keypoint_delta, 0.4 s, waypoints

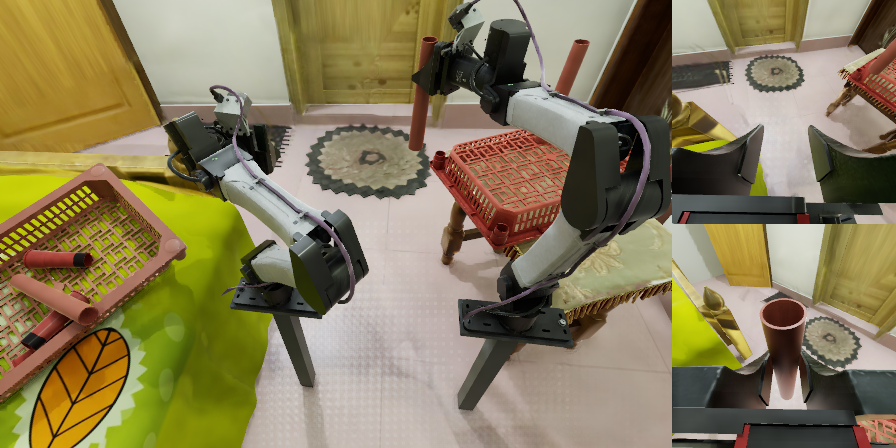R 164 374 784, -62 1 79, 79 3 62, 33. L -193 465 662, 37 19 91, 93 -4 -38, 61. Camera 720, -5 73 68, 100 7 0

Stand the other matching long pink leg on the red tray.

R579507485603505569559503515 L447492433424557530400556469
